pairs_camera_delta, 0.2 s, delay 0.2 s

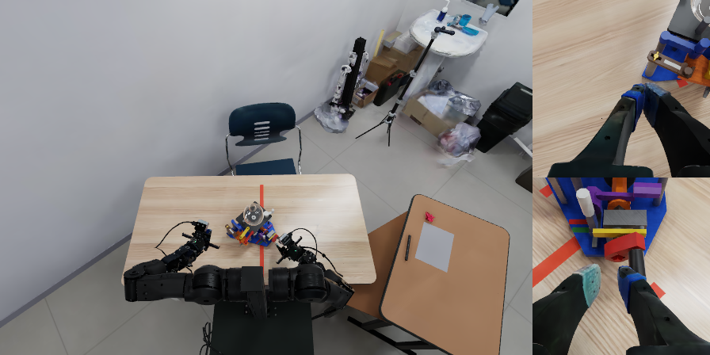R 57 313 1328, -59 -17 79, 69 -60 39, 13. L -245 234 1212, 27 -28 92, 94 29 -18, 0. Camera 1359, -1 -53 -85

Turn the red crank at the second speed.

R: position x=+11 y=-8 z=+11 rotation rx=+0.4 ry=+0.2 rz=+0.2 grip=-1 | L: position x=+0 y=+0 z=+0 rotation rx=+0.0 ry=+0.1 rz=+0.0
